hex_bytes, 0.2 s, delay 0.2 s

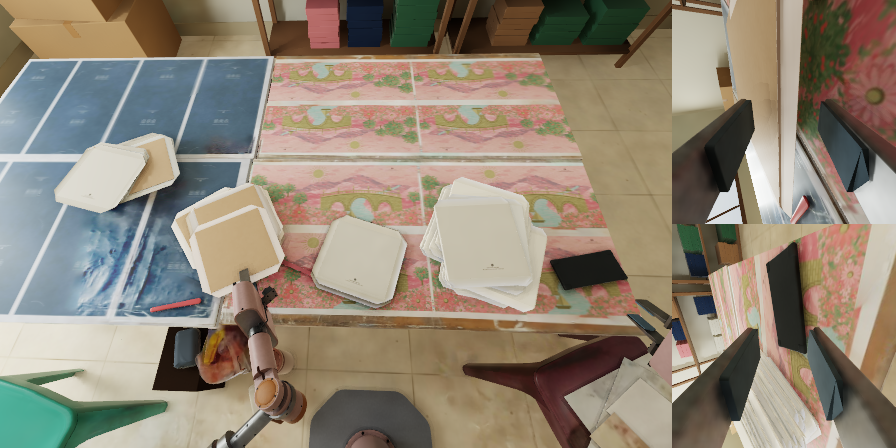R 617 652 107, 5 61 79, -3 79 -61, 32. L -239 709 197, -37 46 81, 20 89 -41, 42. Camera 757, -3 90 44, 100 3 0

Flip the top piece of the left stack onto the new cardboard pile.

8008008008008008009527F97B582A86E8097F6865
